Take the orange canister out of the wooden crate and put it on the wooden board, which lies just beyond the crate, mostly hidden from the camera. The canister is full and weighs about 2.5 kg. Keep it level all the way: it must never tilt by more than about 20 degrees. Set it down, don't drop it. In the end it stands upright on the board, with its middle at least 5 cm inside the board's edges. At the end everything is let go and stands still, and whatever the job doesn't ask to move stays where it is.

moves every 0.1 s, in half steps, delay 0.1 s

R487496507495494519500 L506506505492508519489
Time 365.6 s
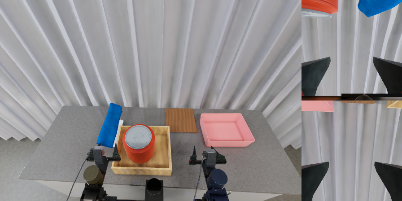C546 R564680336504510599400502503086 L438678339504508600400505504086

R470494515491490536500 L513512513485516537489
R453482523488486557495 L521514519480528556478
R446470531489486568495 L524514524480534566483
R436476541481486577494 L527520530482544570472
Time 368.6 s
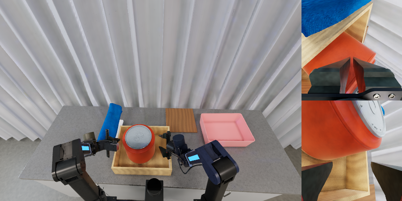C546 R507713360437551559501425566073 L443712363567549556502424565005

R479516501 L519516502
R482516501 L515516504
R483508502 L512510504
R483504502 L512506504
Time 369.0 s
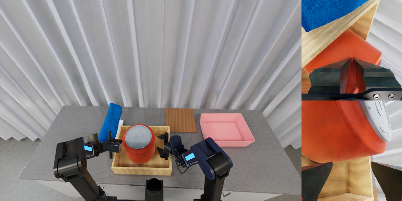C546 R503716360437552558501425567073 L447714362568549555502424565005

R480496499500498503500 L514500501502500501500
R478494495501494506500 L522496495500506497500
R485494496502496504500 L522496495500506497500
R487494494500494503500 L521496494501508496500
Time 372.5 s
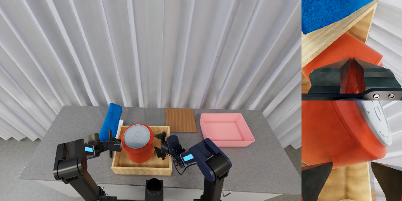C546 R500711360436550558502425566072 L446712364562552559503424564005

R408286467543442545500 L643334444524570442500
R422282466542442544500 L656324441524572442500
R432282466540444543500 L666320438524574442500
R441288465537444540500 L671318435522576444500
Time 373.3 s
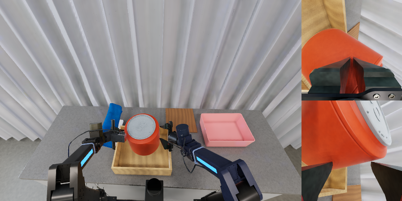C546 R510686362436549559502424565072 L456687367562551560503423563005

R450308460535438536500 L682312434527580450500
R454324471535438536500 L689322444529580451500
R455340479534436535500 L694330454531580453500
R455362489532436536500 L698346465531580453500
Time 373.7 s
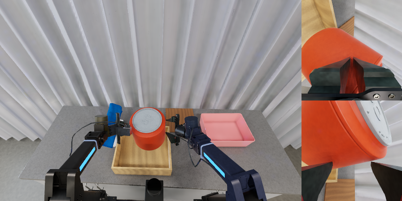C546 R520676367436549559502424565072 L466677371562551560503423563005

R450378495531434535500 L700356469531580453500
R446386497531434535500 L702362470532580454500
R443386498531432538500 L703358471535582454500
R440384498533432539500 L706352471538580453500
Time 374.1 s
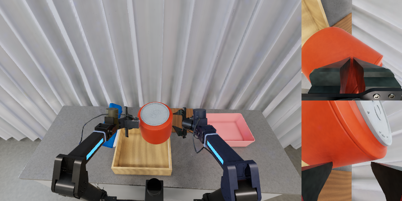C546 R529677376438551559501425566072 L475678379563552558503424565005

R436382497531430541500 L709348471539580452500
R433382494530430542500 L710346469539580452500
R428384493530430542500 L711344465541580453500
R424386490529430544500 L710342459541578453500
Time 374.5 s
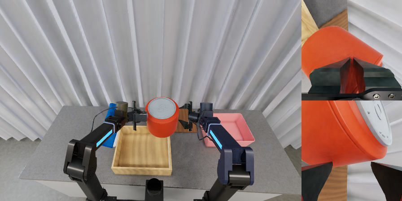C546 R541677389438551560501425566072 L487678392564551558502424565005

R419386489529430544500 L713340456541578453500
R415384488528430545500 L714338452541578453500
R410384484526430547500 L715336447541578453500
R406384483526430547500 L716336443541578453500
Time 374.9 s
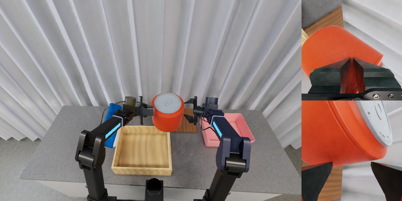C546 R549678398439551560501424565072 L495678400564550558502423564005

R404386482525430549500 L718336440538580453500
R400386484525430549500 L721334437539580455500
R397384484525428549500 L722332432541578453500
R396382485525428549500 L726330428539578452500
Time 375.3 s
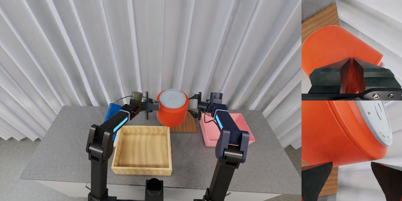C546 R557678407439551561501424565072 L503678409564550558502423564005

R395382484525430551500 L730328426539578452500
R392386484525432551500 L732330423541578453500
R388390486525432551500 L733332418541578453500
R380402483525430551500 L729344410541578453500
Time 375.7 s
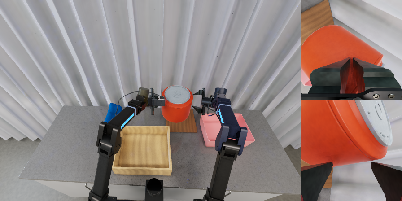C546 R566679417439551561501424565072 L512679419564550558502423564005

R374416478524430553500 L727356403539578452500
R360432466523430552500 L718372393539580452500
R352444457523432552500 L708380386539578452500
R344446454524432553500 L702380380542578451500
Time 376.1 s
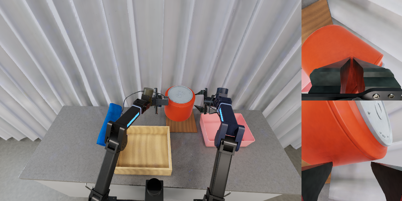C546 R571688422439551560501425566072 L517688424564551557502424565004

R344446454527432553500 L701376382546578450500
R344444454527432553500 L702374383546578450500
R343444453525432551500 L702372383546578450500
R343438453525432551500 L702366383546578450500
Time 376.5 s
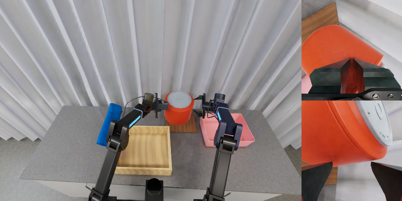C546 R571699423438551560501424566072 L517699424564551557502424565004

R343434453525432551500 L704358385547578448500
R343426453525434551500 L704350387547578448500
R343420453526434554500 L704342387547578448500
R343412455524434553500 L705334386547580448500
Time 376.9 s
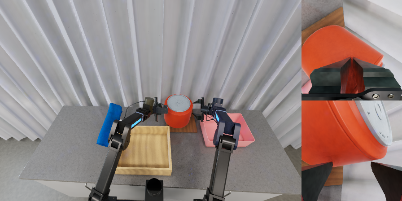C546 R571708422438551560500424565072 L517708424563551558502424565004

R343408455524432553500 L705328386546580450500
R343406453524432553500 L704326385546580450500
R343404453524432553500 L705326386547580448500
R344404454524434553500 L705326386547580448500
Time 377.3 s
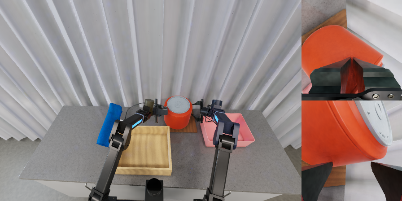C546 R571711423438551560501424565072 L517711424563552558502424565004

R343406453523434552500 L705328386546580450500
R344406451520434552500 L704330385542580451500
R344406451518434551500 L702334383542580451500
R344406451518436551500 L702336383539578452500
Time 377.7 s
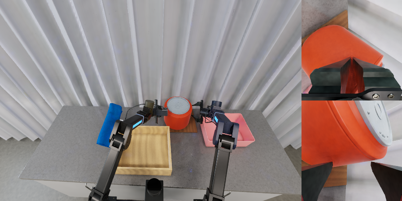C546 R571714422438551560501424565072 L517714424563552558502424565004

R346406452517438552500 L702336383539578452500
R359428455512444548500 L689370390530572457500
R370450457506450543500 L675404398522566464500
R410474465502464532500 L635444422513550474500
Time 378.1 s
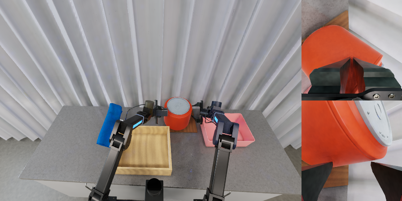C546 R571715422438551559502425567072 L517714424564551558502424565005

R447498473501476521500 L594484445504534483500
R487502482501488511500 L551500469502520491500
R526510490500500500500 L509514492498506499500
R523510490 L513512490498506499500
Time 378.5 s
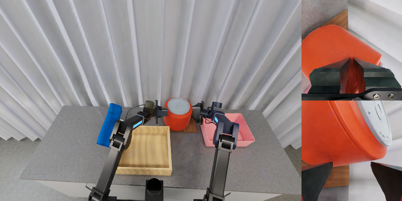C546 R571715422437550559502425566072 L517714424564550558502424564005

R519510489 L517512488498508499500
R518516491493504499500 L516510490498508499500
R518516491493504499500 L517510488498508499500
R519516492493504499500 L517510488498506499500
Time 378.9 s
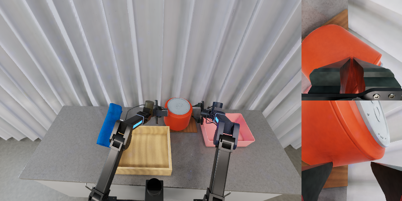C546 R572715422436549559501423564072 L517714424564550558502424565005

R519516492493506499500 L517510488500506500500
R518518494491506498500 L516510490
R517518495493506497500 L516508490
R515518497493508497500 L513506490
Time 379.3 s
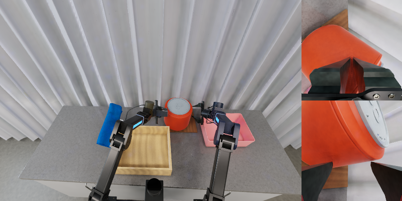C546 R572714421434548558502424565072 L518715424565550558502423564005

R516516500494508495500 L514506489
R514514501497506495500 L514506489
R515508504498506496500 L513506490
R512504504 L513506490
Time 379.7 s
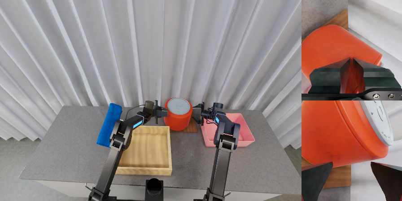C546 R572716420435550558502426567072 L518715424565550558502423564005

R509500505 L513506490
R505498504 L512504489
R503498503 L512504489
L512504489
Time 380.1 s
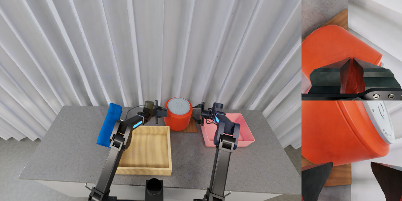C546 R573717421436550558502426567072 L518715424565550558502423564005

L512504489
L510504490
L510504490
L510504490
L510504490
L510504490
R510496500 L502500491
R520492498 L492496491
R528482494 L480484489497504500516
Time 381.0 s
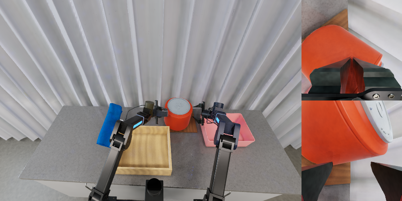C546 R574716421437550559503425566072 L518715424565550558502423564005

R529476490 L469468493498502499516
R522452479499496502507 L459436493501498498534
R520432469499496502507 L451404497507494498526
R516408451502496501508 L443388488508490499539
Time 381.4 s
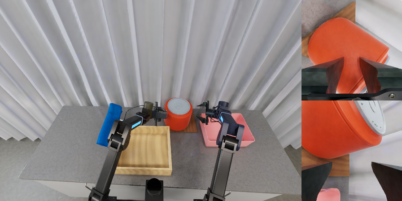C546 R580711419438551559503426568076 L517712417569552550506426567036

R515398437503496500505 L439390474507488501527
R508418429502498501505 L441408468506488502531
R503436433 L449422471506486502519
R499460450 L456446485506486502510
